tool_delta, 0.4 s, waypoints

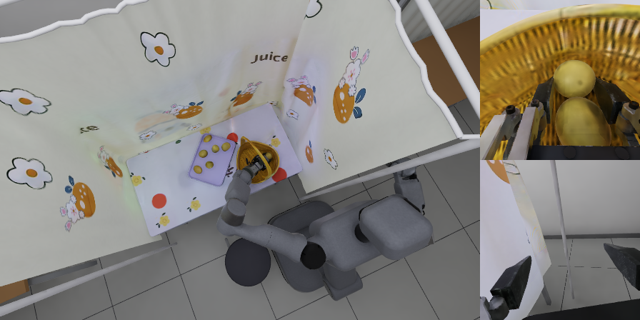R 598 1236 460, -61 26 75, 78 0 63, 88. L 154 1444 367, 55 60 58, 64 15 -76, 44. Camera 1470, -1 97 23, 100 1 0

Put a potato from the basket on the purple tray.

L506495488502501498456
